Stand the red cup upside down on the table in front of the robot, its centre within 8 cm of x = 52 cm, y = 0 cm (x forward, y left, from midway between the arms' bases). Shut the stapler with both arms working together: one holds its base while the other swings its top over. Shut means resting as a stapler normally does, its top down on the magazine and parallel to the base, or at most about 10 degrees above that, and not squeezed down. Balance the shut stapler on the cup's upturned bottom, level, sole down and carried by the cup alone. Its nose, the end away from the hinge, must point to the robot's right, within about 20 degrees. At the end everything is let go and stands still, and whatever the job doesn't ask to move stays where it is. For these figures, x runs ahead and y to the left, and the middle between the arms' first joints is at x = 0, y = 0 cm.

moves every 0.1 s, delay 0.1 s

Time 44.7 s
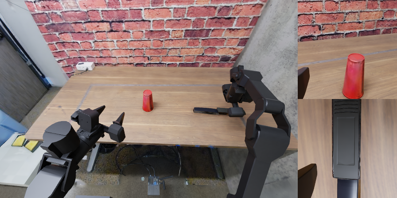C546 R609633363529595515490518402074 L466593327542510590591498458086

hold
hold
R500501501 L501499500500501500460
R501503502 L502501500500501501460
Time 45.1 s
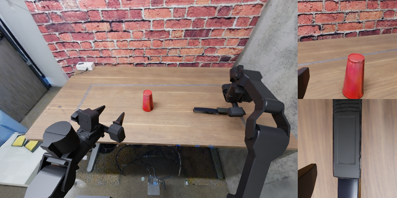C546 R609633363529595515490518402074 L466593327542510590591498458078

R501506504 L504500501499502501460
R501507506 L506500501498503501460
R502510506500501500500 L508499501498503502473
R502512507 L509500501497504503486
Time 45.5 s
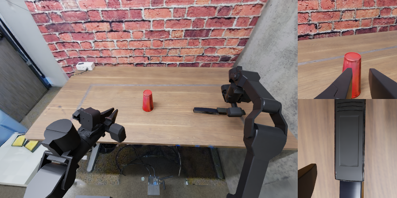C546 R610635365529595515490518402074 L468593327545512589589498455007

R503514507 L509500501497504503500
R503513506 L508500501497504502500
R504513504501501499500 L509500501497504502500
R504514504 L509499502498504503500
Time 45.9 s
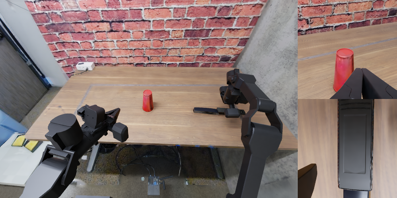C546 R610641367529595514490518402074 L471593327549517586587499451000

R502509503 L505500501499502502500
R502509502 L505500501498502501500
R503510503 L507501501497503502500
R503509501 L505500501498503502500
